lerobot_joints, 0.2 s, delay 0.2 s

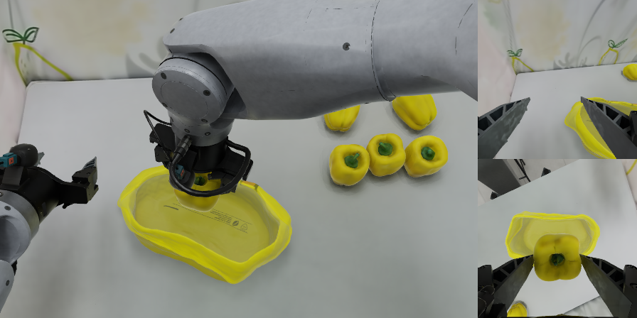R joints 24 -91 -38 -84 40 -2 55, 357 95 194, -9 11 -99, 43 90 6, 67. L joints 129 -35 -112 -130 -66 38 14, 398 295 195, 77 -14 -62, -16 -99 2, 83. Camera 86 51 833, 43 -2 -90, -5 -100 0
{"right_j1.pos": 23.6, "right_j2.pos": -91.2, "right_j3.pos": -37.8, "right_j4.pos": -83.5, "right_j5.pos": 40.3, "right_j6.pos": -1.7, "right_j7.pos": 55.3, "right_grip.pos": 81, "left_j1.pos": 129.4, "left_j2.pos": -35.0, "left_j3.pos": -112.0, "left_j4.pos": -129.7, "left_j5.pos": -65.5, "left_j6.pos": 37.6, "left_j7.pos": 14.5, "left_grip.pos": 100}

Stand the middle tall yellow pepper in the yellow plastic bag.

{"right_j1.pos": 14.9, "right_j2.pos": -93.9, "right_j3.pos": -42.5, "right_j4.pos": -79.6, "right_j5.pos": 36.7, "right_j6.pos": -1.6, "right_j7.pos": 49.2, "right_grip.pos": 56, "left_j1.pos": 129.4, "left_j2.pos": -35.0, "left_j3.pos": -112.0, "left_j4.pos": -129.7, "left_j5.pos": -65.5, "left_j6.pos": 37.6, "left_j7.pos": 14.5, "left_grip.pos": 100}
